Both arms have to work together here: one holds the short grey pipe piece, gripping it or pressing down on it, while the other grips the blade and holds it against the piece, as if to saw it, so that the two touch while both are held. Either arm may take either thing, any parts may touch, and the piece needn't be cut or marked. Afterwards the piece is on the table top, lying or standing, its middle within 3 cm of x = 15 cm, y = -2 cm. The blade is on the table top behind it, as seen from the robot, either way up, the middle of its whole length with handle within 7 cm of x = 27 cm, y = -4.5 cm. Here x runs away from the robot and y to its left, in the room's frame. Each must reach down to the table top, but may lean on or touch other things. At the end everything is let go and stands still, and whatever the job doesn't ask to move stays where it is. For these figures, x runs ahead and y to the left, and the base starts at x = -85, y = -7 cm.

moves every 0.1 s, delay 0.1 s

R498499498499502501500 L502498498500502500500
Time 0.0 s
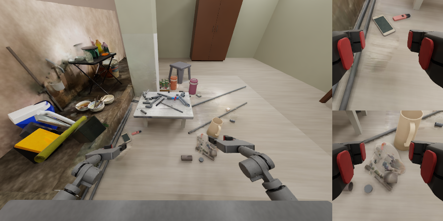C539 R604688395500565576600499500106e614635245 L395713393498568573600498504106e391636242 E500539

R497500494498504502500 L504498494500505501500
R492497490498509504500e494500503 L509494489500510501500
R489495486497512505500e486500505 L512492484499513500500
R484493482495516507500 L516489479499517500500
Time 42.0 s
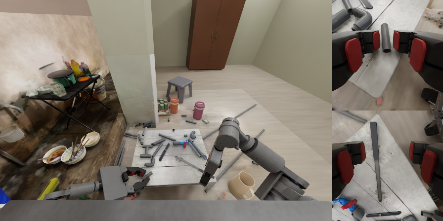C539 R561696325498600497446497416106e608615286 L461707325564567539549504413037e335610246 E500539

L500501500500500500492
L500501500500500500492
L500500500500500500492
L500500500500500500496
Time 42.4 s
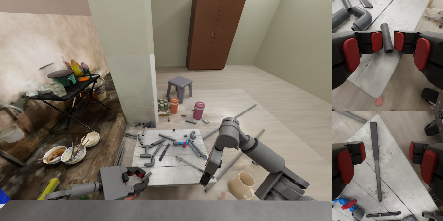C539 R561696325498600497446497416106e608615286 L461707325564567539549503413012e336611246 E500539

hold
hold
L500500500500500500506
hold
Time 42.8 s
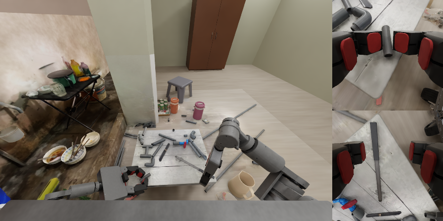C539 R561696325498600497446497416106e608615286 L461707325564567539549503413003e336611246 E500539

hold
R497504502 L501497500500501500500
R494508503 L502494500
R492512504 L504489502500503500500
R488516505 L506486502500505500500
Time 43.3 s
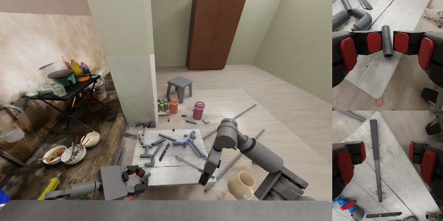C539 R560699326498600498446497416106e607615286 L462706325564567538548503412003e335610248 E500539

R490515505 L513488503500504500500
R492513503 L521492503500503500500
R495512500 L526495503e516517506
R497510499 L527496503500502499500e520522501
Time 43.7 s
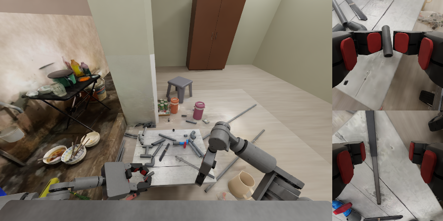C539 R556705328498600498446497416106e605615285 L469701326566567534543504410003e337609256 E500539

R499506499 L527498502
R499504499 L527498502500501500500
R495502494500502500500 L525498502
R490500488500504500500 L524497502500501500500
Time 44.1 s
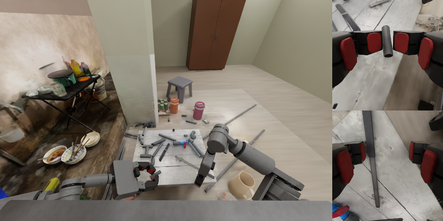C539 R555708327498600498445497416106e604617284 L481700326568566533541503409003e345617257 E500539

R484499486500512500500 L519498502e521518495
R480500486500518500500 L516498501500501500500e521519490
R478500487500519500500 L512499499
R477500489500520500500 L507499500
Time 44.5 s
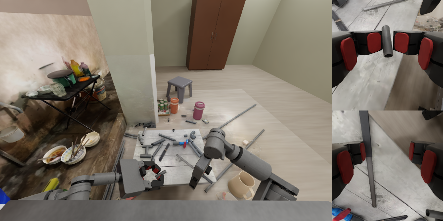C539 R548708322498600499430497429106e599619281 L489699327568566532539503408003e353624256 E500539

R476500491500520500500 L503500500
R475499492500520500500 Le508508488
R475499495500520500500 Le509509486
R475500496500519500500
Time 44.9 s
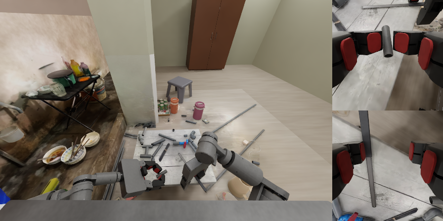C539 R537708318497600499412497453106e590621278 L489700327568566532539504408003e356626255 E500539

R480499498500514500500
R486499499500510500500
R494499500500505500500e503494508 Le507506490
R500498501e511494511 Le508507489
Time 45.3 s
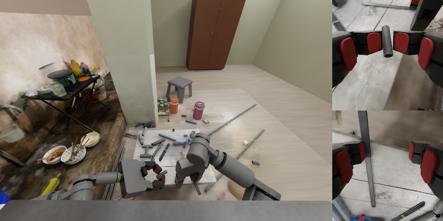C539 R530708317497600500404497471106e583621277 L489700327568566532539504408003e357627253 E500539

R514495494
R525492487
R531494478500501499500
R534498469500501497500
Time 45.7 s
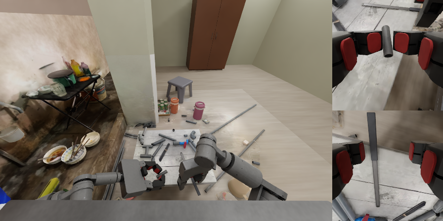C539 R536705314497600500404497472106e590622277 L490700327568566531539503408003e359628251 E500539

R526499474 Le506505492
R518499483501500498500 Le507505491
R509500492
R503500498e504499502
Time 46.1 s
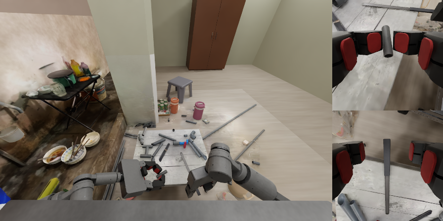C539 R546705305500600501404500472106e596626271 L490700327568566532539503408003e360630249 E500539

Re503498503
hold
hold
hold
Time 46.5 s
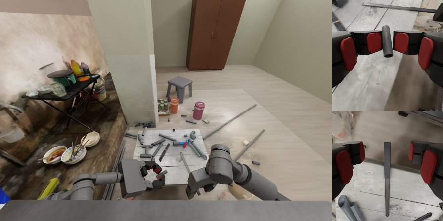C539 R547705303501600500404501472106e596626271 L489700327568566532539503408003e360630249 E500539

hold
hold
R499507501
R499513502500502500500
R500515501
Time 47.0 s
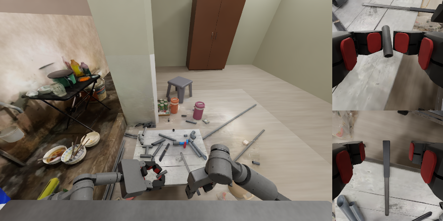C539 R546706304500600501404500472106e597626271 L489700327568566532539503408003e360630249 E500539

R500516500
R500512500
R500507500
R500503500
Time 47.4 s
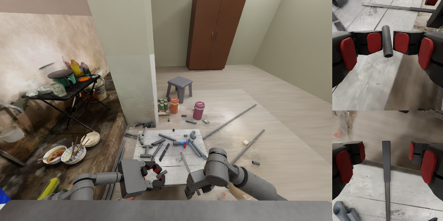C539 R546712305500600501403500474106e598627269 L489700327568566532539503408003e360630249 E500539

hold
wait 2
R500501501500500500495
R500502500500500500495
R500501500500500500489
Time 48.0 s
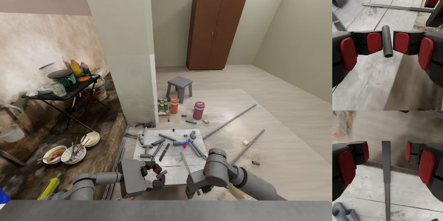C539 R546713305500600501404500474099e598628269 L489700327568566532539503408003e360630249 E500539

R500500500500500500489
R500500500500500500489
R500500500500500500489
R501500500500500500489
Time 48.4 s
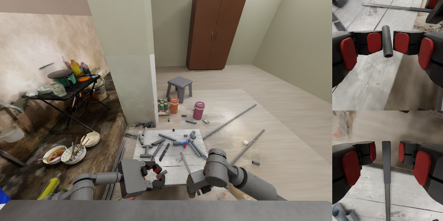C539 R546713305500600501404500474072e598628269 L489700327568566532539503408003e360630249 E500539

R500500500500500500489
R500500500500500500489
R500500500500500500489
R500499500500500500489
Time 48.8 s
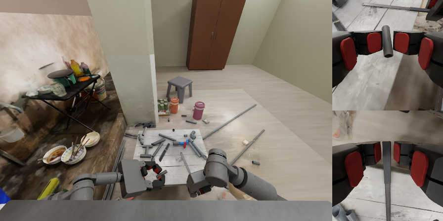C539 R546713305500600501404500474058e598628269 L489700327568566532539503408003e360630249 E500539

R500499500500500500489
R500500500500500500489
R500500500499500500489
R500500500500500500495
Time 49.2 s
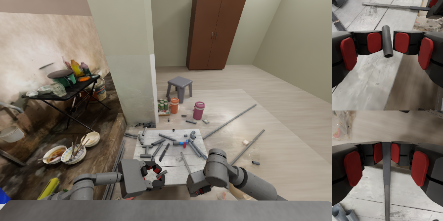C539 R546714304500600500404500474028e598628269 L489700327568566532539503408003e360630249 E500539

R500500499500500500489
R500499502500500500495
R500500500500500500494
hold
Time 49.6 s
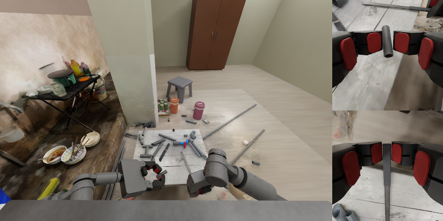C539 R547714304501600500404501474008e598628269 L489700327568566532539503408003e360630249 E500539

hold
hold
hold
hold
